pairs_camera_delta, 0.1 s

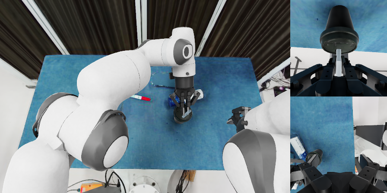R 264 125 542, -1 37 93, -11 92 -37, 85. L 171 60 758, 10 95 31, 99 -12 5, 10. Camera 860, 0 -39 -92

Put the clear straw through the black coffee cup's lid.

L: position x=+0 y=+0 z=+0 rotation rx=+0.0 ry=+0.0 rz=+0.1 grip=+24
